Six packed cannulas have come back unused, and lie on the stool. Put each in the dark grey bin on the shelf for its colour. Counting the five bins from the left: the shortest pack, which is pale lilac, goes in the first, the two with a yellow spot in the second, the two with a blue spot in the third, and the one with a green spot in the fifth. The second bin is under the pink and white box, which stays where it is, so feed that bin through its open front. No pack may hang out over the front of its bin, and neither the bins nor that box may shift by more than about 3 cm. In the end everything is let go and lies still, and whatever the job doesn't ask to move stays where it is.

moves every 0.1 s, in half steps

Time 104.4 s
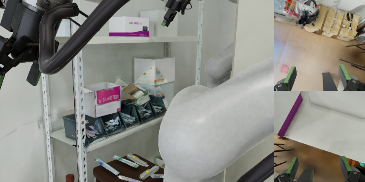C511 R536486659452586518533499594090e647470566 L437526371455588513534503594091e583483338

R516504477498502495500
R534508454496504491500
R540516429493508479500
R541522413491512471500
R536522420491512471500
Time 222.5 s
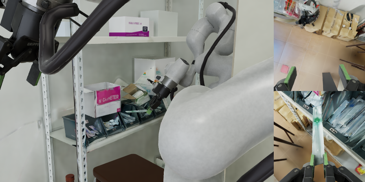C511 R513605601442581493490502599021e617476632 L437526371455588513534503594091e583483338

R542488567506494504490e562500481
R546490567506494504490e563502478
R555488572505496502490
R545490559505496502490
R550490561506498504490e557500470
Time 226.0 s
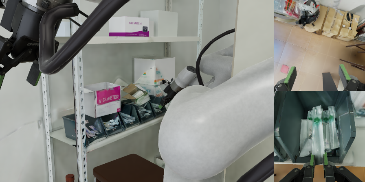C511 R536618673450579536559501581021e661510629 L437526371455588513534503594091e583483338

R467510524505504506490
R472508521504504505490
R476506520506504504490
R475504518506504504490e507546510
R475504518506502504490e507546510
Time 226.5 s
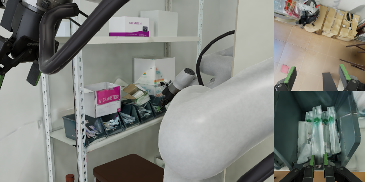C511 R534621675450579537561501579021e661515632 L437526371455588513534503594091e583483338

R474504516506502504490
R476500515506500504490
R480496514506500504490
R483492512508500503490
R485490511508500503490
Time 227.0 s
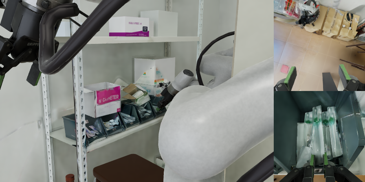C511 R532623676450579537562502579021e661519633 L437526371455588513534503594091e583483338

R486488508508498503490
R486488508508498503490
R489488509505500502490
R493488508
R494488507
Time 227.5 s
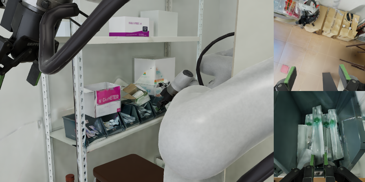C511 R531623677450577538561501579021e661521633 L437526371455588513534503594091e583483338

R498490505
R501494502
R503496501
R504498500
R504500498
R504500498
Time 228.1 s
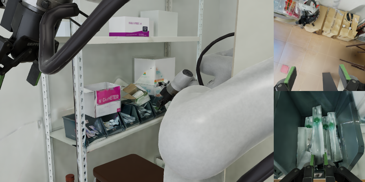C511 R530622678449577539562500579021e661521633 L437526371455588513534503594091e583483338

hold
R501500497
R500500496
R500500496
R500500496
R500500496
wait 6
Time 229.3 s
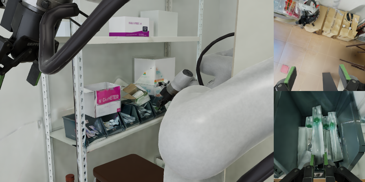C511 R530622677449577539561500579021e661521633 L437526371455588513534503594091e583483338

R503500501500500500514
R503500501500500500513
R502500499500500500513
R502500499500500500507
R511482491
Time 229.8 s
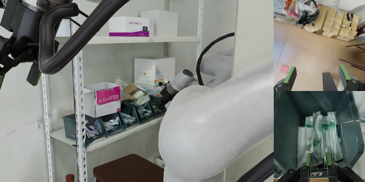C511 R530622677449577539561500579034e662521632 L437526371455588513534503594091e583483338

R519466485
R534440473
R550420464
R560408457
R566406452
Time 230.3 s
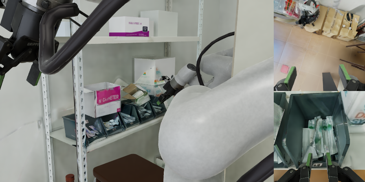C511 R535609673447575540562501579034e666513623 L437526371455588513534503594091e583483338

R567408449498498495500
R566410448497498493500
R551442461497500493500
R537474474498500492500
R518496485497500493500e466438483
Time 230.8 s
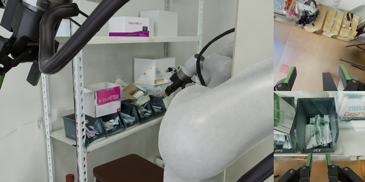C511 R544596666449576541562499579034e667495606 L437526371455588513534503594091e583483338

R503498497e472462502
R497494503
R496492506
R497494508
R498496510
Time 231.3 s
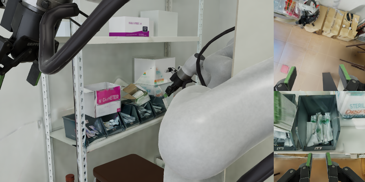C511 R545596665450577539561500579034e665491605 L437526371455588513534503594091e583483338

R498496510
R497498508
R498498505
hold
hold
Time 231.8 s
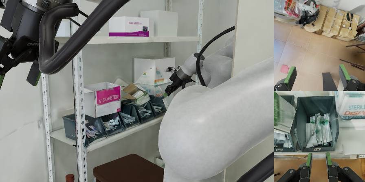C511 R544596666450577539562500579034e663490606 L437526371455588513534503594091e583483338

hold
hold
hold
hold
hold
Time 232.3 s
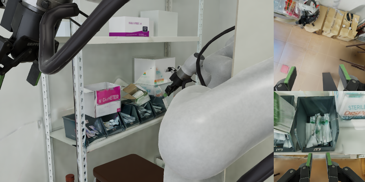C511 R544596666450577539562500579034e663490606 L437526371455588513534503594091e583483338

hold
hold
hold
hold
hold
